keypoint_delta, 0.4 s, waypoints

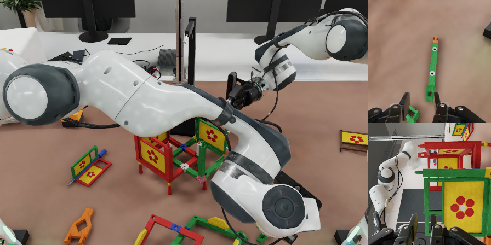R 147 619 926, -67 -2 -74, -1 100 -1, 21. L 226 707 523, 19 82 54, 73 25 -64, 36. Camera 817, 0 59 81, 100 -1 0

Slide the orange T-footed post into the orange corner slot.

R499501500500504500500495500 L512525507509502491511497504
